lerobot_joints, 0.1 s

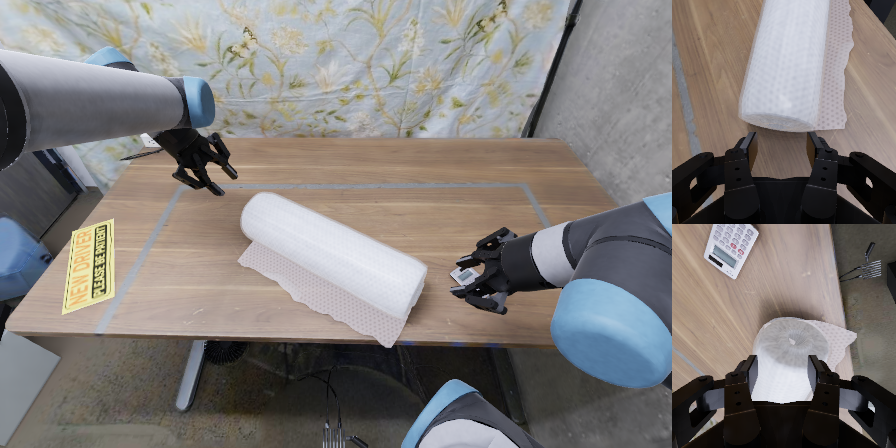R joints -222 -125 148 -113 -58 66, 343 -200 165, 36 40 -84, -91 36 -22, 45. L joints -178 -66 93 -110 -122 119, 592 276 169, -9 -53 -84, -91 38 -14, 45. Camera 44 6 627, 67 2 -74, 2 -100 -2
{"right_j1.pos": -222.1, "right_j2.pos": -124.6, "right_j3.pos": 147.6, "right_j4.pos": -113.4, "right_j5.pos": -57.6, "right_j6.pos": 66.1, "right_grip.pos": 53, "left_j1.pos": -177.9, "left_j2.pos": -66.3, "left_j3.pos": 93.1, "left_j4.pos": -109.5, "left_j5.pos": -121.7, "left_j6.pos": 119.1, "left_grip.pos": 53}

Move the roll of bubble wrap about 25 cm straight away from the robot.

{"right_j1.pos": -224.0, "right_j2.pos": -125.9, "right_j3.pos": 152.9, "right_j4.pos": -119.0, "right_j5.pos": -54.2, "right_j6.pos": 73.7, "right_grip.pos": 53, "left_j1.pos": -176.8, "left_j2.pos": -59.1, "left_j3.pos": 85.4, "left_j4.pos": -104.0, "left_j5.pos": -124.1, "left_j6.pos": 130.9, "left_grip.pos": 53}
